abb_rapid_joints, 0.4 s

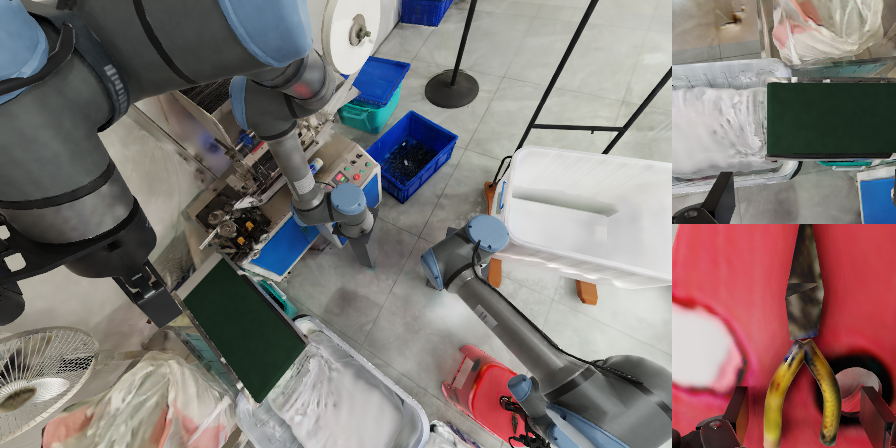R joints -218 -163 -98 -9 90 44, -453 -584 340, 1 0 -100, -12 99 0, 64. L joints 114 -77 -57 -116 67 39, -423 288 1360, -43 23 -87, 35 94 7, 87. Camera -344 -23 1658, 29 30 -91, 35 -92 -19
T_ROB_R: MoveAbsJ [-218.3,-162.9,-98.1,-9.0,90.1,43.7], vmax, fine, tool0;
T_ROB_R: g_MoveTo 64.3;
T_ROB_L: MoveAbsJ [114.4,-77.3,-57.4,-116.0,67.3,38.9], vmax, fine, tool0;
T_ROB_L: g_MoveTo 87.1;

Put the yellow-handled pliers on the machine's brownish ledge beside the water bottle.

T_ROB_R: MoveAbsJ [-218.3,-163.4,-97.8,-8.8,90.1,43.7], vmax, fine, tool0;
T_ROB_R: g_MoveTo 63.6;
